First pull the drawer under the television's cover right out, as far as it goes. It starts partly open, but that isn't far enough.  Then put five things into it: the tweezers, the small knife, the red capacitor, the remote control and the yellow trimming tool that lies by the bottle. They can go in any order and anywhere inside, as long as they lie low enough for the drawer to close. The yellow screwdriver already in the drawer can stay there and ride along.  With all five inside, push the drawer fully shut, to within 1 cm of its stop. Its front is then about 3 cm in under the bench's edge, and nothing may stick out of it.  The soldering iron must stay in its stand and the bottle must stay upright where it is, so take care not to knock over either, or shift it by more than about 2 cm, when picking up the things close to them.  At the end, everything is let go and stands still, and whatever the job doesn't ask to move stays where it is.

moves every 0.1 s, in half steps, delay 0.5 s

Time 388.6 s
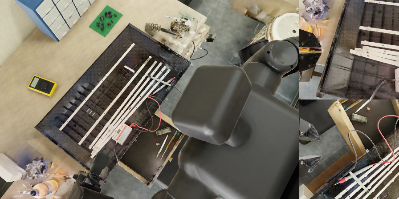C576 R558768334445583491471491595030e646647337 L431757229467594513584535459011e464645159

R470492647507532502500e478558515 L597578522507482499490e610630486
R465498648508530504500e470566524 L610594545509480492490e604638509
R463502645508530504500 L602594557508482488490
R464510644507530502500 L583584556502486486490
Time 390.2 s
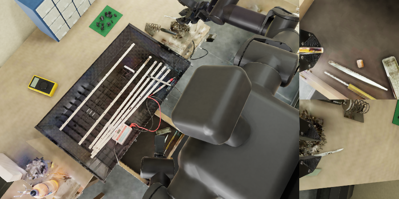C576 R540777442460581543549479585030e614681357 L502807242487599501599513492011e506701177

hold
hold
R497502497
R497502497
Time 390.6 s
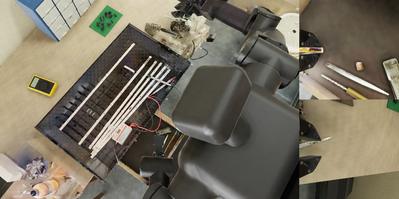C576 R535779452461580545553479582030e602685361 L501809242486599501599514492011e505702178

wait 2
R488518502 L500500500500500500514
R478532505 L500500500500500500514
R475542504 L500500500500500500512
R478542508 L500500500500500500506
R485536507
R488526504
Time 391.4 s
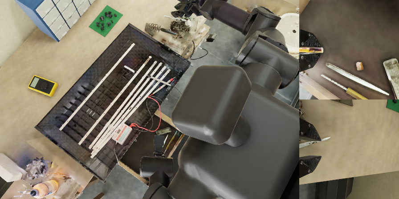C576 R535780453461580545553479582030e600686361 L501809242486599501599514492011e505702178

R492514506
R495510504
R497506503 L503478500
R498504501 L507456499
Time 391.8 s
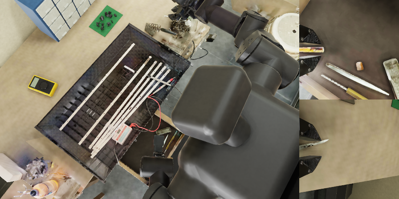C576 R531788454461580545553479582030e592689361 L501809242486599501599514492023e505702178

R498504501 L523444481503510510495
R498504501 L539444459505518516495
R503504503502502499500 L567468433505526516488
R508504507502506499500 L566490426508530522490
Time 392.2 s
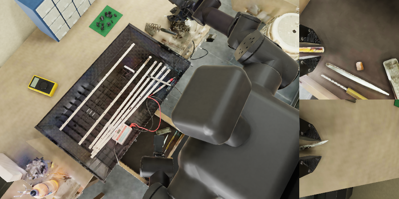C576 R530791454461580545553480582030e586690361 L502808242486599501599514492024e506702178

R513504513503510497500 L573506416504532525489
R519504518503512497500 L574512413503534523493
R522504518504514499500 L556542432505534522489
R526504520504514499500 L536570448504534525493
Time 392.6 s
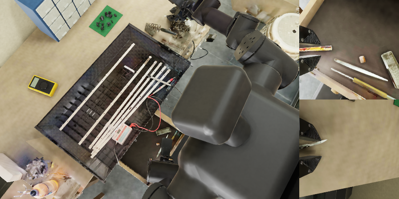C576 R530791455461580546553479582030e585690362 L505798239477597507596524485020e508698171

R525504518503514500500 L506588475503526523500
R528504519504516499500 L494594499504520517500
R525504516504514499500 L482574512504514515500
R523504512503512500500 L486552508503510510500
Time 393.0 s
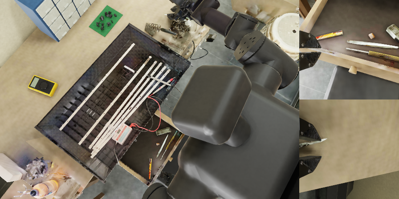C576 R531791458464579550558476578031e584690362 L517799227462590520584542467005e511690163

R520504509502510499500 L492524506501504504500
R517504505502506499500 L496508501
R513490494496504501500
R516474485493502503500
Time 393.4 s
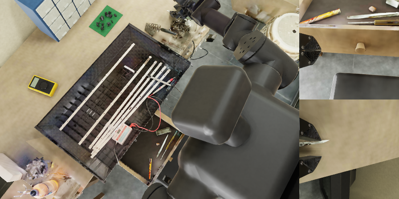C576 R535791462469576556565474571031e582690361 L519815222454584530571555455000e515694167

R525470480488498507500
R534480475483498511500
R540486473479498512500
R537484473478498515500
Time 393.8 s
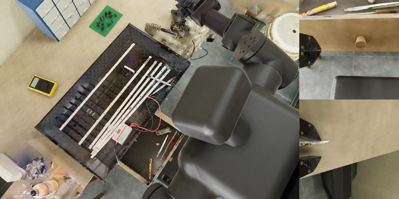C576 R538791464472576559568473568031e583690361 L518820223453582532567557454000e516697171

R533486481483500511500
R530492483486500508500
R517494492493500503500
R513498500
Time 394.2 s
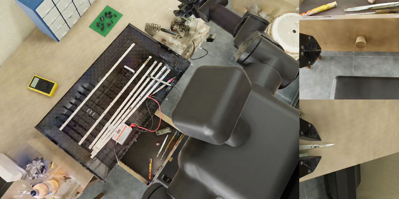C576 R541786459465580550569486571031e594689361 L518820223453582532567557453000e516697171

R503498503
R504500502
R504498502
R504498502
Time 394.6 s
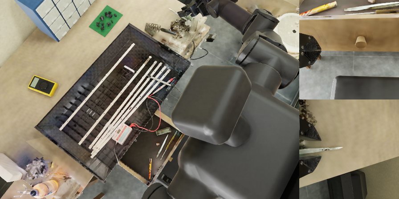C576 R545784454458582540569500572031e600686361 L518820223453582532567557453000e516697171

R504498502
R505500503
R505498503
R504498502
hold
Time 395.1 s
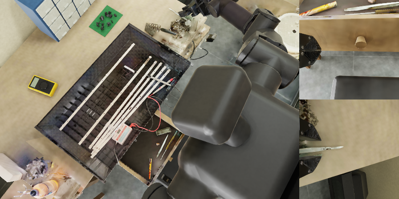C576 R546784454458582540569500572031e600686361 L518820223453582532567557453000e516697171

R504498502
R505498503
R500516510501498502492
R495532517501496502492
R489536509500498503493
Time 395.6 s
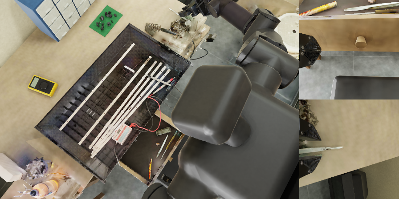C576 R546784454458582540569500572031e600686361 L518820223453582532567557453000e516697171

R486524508
R492516506
R494510505
R495506504
R497506503
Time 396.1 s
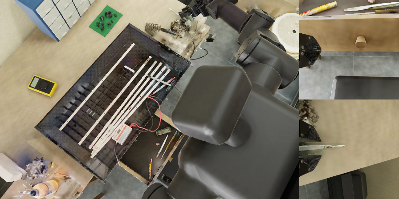C576 R546788455457581539567500574025e595687362 L518820223453582532567557453000e516697171

R499506498
R499508496
R499508496500498500477
R501508494499498498477
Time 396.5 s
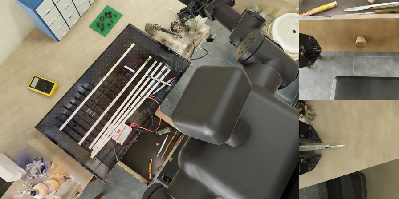C576 R545791457457581540568500574023e588688363 L518820223453582532567557453000e516697171

R501508492499500498485
R503506495
R505506493
R506506495
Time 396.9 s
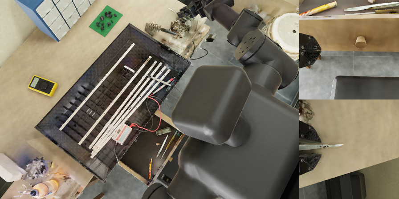C576 R544791458456580540567500574020e586687364 L518820223453582532567557453000e516697171

R507506497
R507490497
R506472498
R510450500
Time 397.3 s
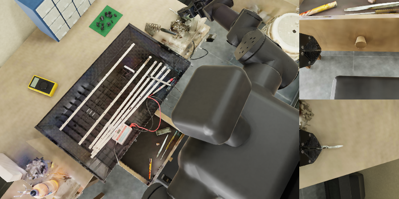C576 R543791457456580540567499574000e586687364 L518820223453582532567557453000e516697171

R513438500
R514450499
R512464498
R509484498
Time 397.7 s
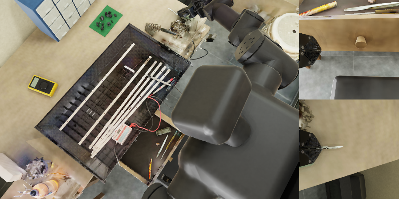C576 R543790457456581539567500574000e589687363 L518820223453582532567557453000e516697171

R507492502
R507500502
R505498503
R505498503
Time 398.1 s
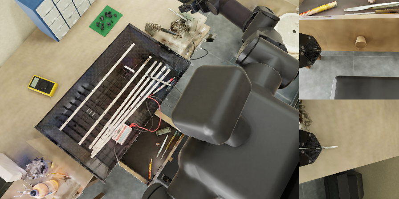C576 R544780456456581540567500574000e600685362 L518820223453582532567557453000e516697171

R504498502
R504498502
R505498503
R504498505
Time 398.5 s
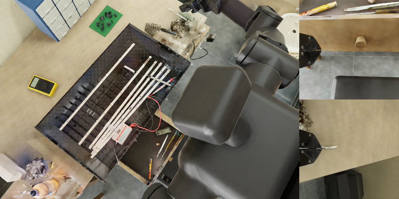C576 R544779456456581539567500574000e602684362 L518820223453582532567557453000e516697171

R504498505
R503496503
R503498503
R503498503
R504498502
R503498503
R503498503
R505498503
R503498503
R503498503
R503518503500500500522
R504536502500498500522
R500550497497498500519
R500550500498500501508
R495536504
R493526503
R491514505
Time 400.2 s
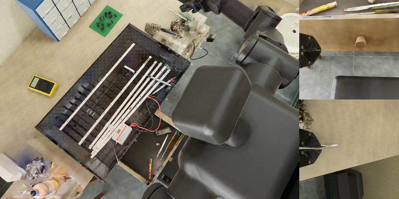C576 R545781457456581540567499575009e600685362 L518820223453582532567557453000e516697171

R493510503
R495508504
R497508500
R499510496
